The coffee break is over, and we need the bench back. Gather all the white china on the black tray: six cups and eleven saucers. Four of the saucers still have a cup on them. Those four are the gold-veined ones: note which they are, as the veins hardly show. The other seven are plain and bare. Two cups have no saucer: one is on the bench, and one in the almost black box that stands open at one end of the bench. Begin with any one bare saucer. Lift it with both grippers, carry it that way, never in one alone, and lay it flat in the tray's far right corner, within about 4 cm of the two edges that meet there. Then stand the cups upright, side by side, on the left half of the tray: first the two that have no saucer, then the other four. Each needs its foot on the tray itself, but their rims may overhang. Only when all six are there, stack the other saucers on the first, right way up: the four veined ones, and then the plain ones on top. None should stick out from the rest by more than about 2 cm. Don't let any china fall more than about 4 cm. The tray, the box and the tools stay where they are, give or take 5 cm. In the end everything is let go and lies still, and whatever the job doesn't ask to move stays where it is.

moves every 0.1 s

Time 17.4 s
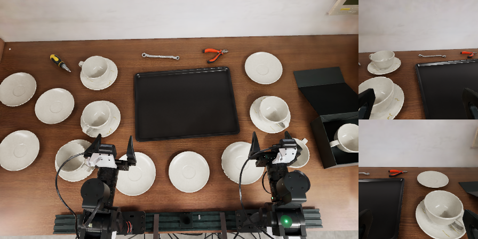C569 R568685309498511599600501502095 L447682308508509599600500492095

R500492503 L500492503
R500483505501500500500 L500483505501500500500
R499474511 L500473510
R499461515503500501500 L500460514504500499500
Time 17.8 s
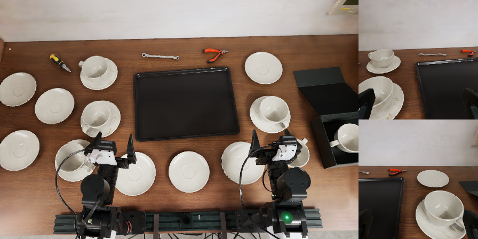C569 R568685311498513599600501502095 L447681310508512599600499492095

R495462507503499502500 L504461507503501498500
R490469498502498504500 L507469498502502496500
R482486488495495510493 L514486488496504491494
R479498482489494515493 L520498483490506486494
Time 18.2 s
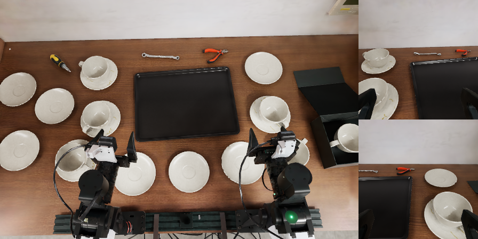C569 R562682310490521597599506509091 L451678309513519597599495488091

R472514477477492522470 L525516479477508479471
R466524475468489526474 L528526477467509475474
R460527473463487529461 L534529474463511471461
R455530472461484531472 L542531472460514469472
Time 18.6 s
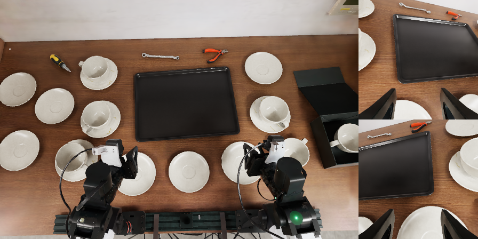C569 R553696300473554580594532511042 L458694300527554579595470488042

R452530470459484530480 L544531471459515469480
R450530469458483528492 L544531471457515470491
R453526470459484525500 L542528473460514474500
R456523472462484522500 L540524474463513476500
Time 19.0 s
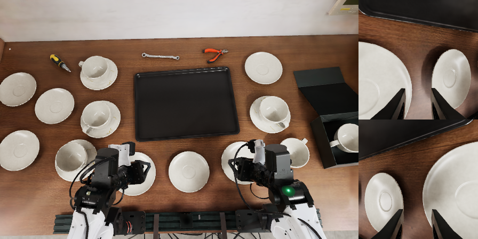C569 R542710290450574545583555502029 L468710290549576543584446499028

R460516475469487517500 L536518476470510481500
R462512479476489514500 L533514478476508485500
R467510489486494510500 L531512488485506489500
R471513495491497507500 L529514495491503492500
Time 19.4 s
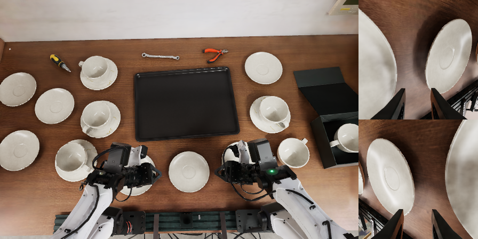C569 R529719283435575514575566495029 L479719283562577514577436509028

R479511497493500504500 L522511497494501494500
R486510496493501502500 L515509496494499496500
R492504499496502502500 L508503498496499497500
R496502499497502501500 L505501497497499498500
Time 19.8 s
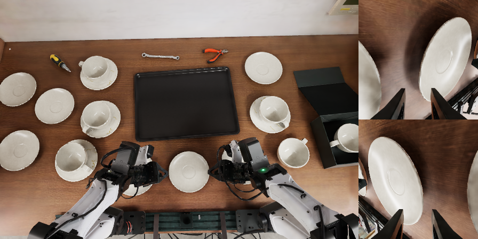C569 R525721283433574511573568492029 L483722283564576512575435512028

R499502498 L503500497
R499502498 L503500497
R499502498 L503500498
R499502498 L503500498
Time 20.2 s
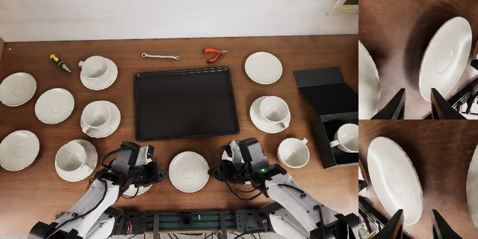C569 R525721282433574510573568491029 L483722283564576511575435513028

L502500498
L501500498
L501500498
hold
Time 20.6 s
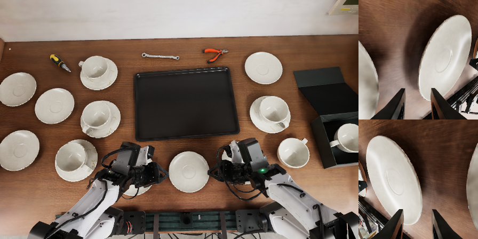C569 R525722282433574510573568490029 L483722282565575511574434513028

hold
hold
hold
R498504500 L503505501
R496509501 L506509502
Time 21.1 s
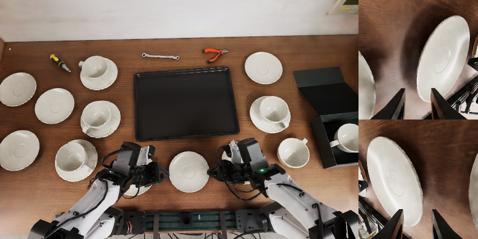C569 R524722283433573511573568491029 L485722283566574511573433511028

R492514501500499500500 L512515501
R489516501 L515518502
R489511500 L513513502497497502500
R491506500498502498500 L508508501497496503500
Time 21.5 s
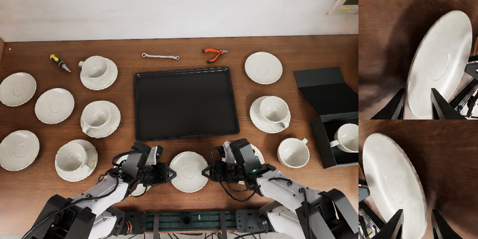C569 R520726283431572509572570494029 L490726283568573509572432509028

R496502502499503498500 L503504503498496503500
R500502503499503498500 L499503504499496503500
R502502504500503498500 L498502505500497503500
R502501505 L498501505501497503500
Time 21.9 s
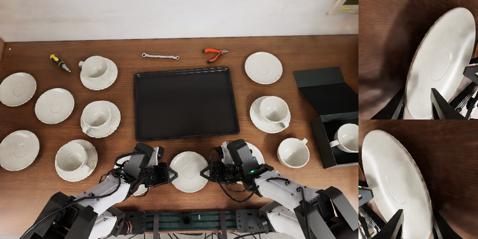C569 R518726282431572508572569492029 L492727282567574508573432512028

R502501505 L498501506502498502500
R502501504 L498500506502498502500
R502501504 L498500505
R501500503 L498500504
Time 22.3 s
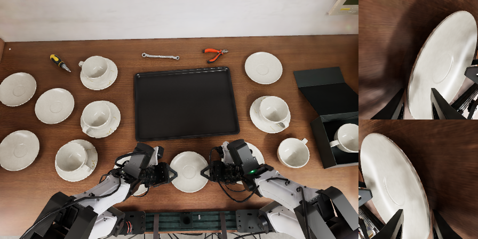C569 R519726283432573509572569491029 L491727283566575510574433513028

R500499503 L499499503
R500499502 L500499503
R500499502 L501498502
R499499501 L501498502
L501498502
L501498502
L501498501
L501498501
L501498501
L501498502
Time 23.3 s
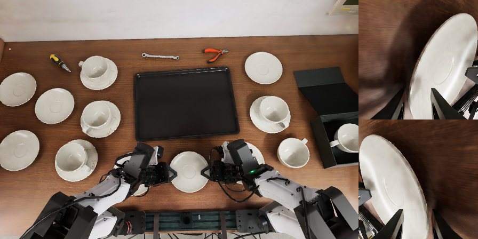C569 R519727283433573510573568491029 L491727284565575511574434513028

hold
hold
hold
hold
R500499501500500500471 L501500499500500500472
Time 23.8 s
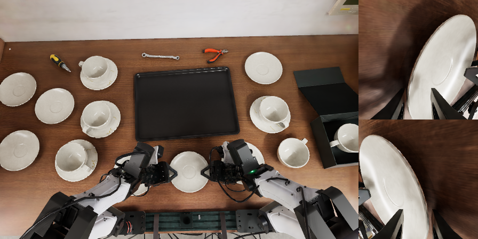C569 R519727283433573510573568491020 L491727284565575511574434513019

R500499501500500500471 L501500499500500500472
R499498500500499501490 L501499500500500499491
R499498501500499501490 L501499500500500499491
R499498500500499501490 L501499500500500499491
R496487505502499502490 L503488504502500498491
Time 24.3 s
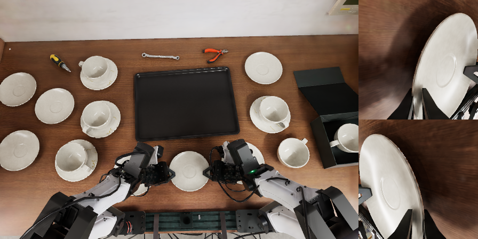C569 R519727283433574509573568490011 L491727284565575511574434513010

R494476509505499503490 L505477509504500497491
R497469515506501503490 L504469515505499497491
R501466519506502503490 L502466519505498497491
R505477531504502503490 L506477531504498497491
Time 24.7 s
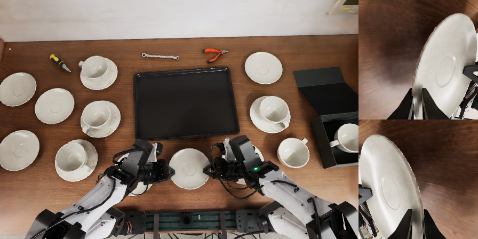C569 R519719286432573511572569491010 L491720286565575513573433513010

R509489538501501502490 L509489542501499497491
R513496547500499504491 L512495551500500495491
R516495552501498506491 L514494557501501492491
R516492557504497509491 L514491561503501491492
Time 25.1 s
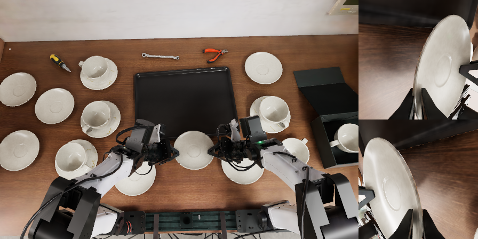C569 R524717303429569512568572486009 L495717304570570514569429514008

R516491556505496510491 L513492560503501491492
R516493555505495510492 L513493559503502490493
R517494555506495509493 L513495558503502490493
R517497554505496507494 L513497557503503492494
